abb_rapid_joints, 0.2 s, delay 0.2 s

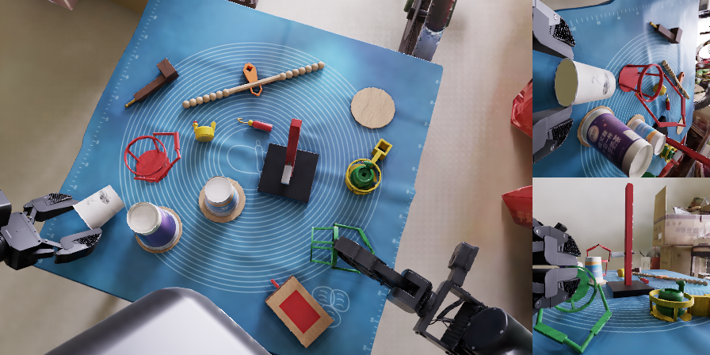R joints -13 -19 15 -56 -46 57 66, 331 -59 80, 18 98 -9, 1 -10 -100, 4. L joints 46 22 23 -90 18 -4 -45, 183 393 32, 67 -39 -64, -37 -91 17, 66. Camera 165 10 941, 25 12 -96, 43 -90 0
T_ROB_R: MoveAbsJ [-13.2,-18.8,15.4,-55.5,-45.7,56.8,66.0], vmax, fine, tool0;
T_ROB_R: g_MoveTo 3.7;
T_ROB_L: MoveAbsJ [45.8,22.1,23.3,-89.9,17.9,-3.8,-45.1], vmax, fine, tool0;
T_ROB_L: g_MoveTo 66.1;

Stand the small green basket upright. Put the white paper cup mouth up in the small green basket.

T_ROB_R: MoveAbsJ [-4.6,-21.1,6.1,-78.5,-53.3,68.3,50.7], vmax, fine, tool0;
T_ROB_R: g_MoveTo 0.0;
T_ROB_L: MoveAbsJ [53.7,22.3,28.5,-103.3,21.4,3.2,-44.2], vmax, fine, tool0;
T_ROB_L: g_MoveTo 24.8;
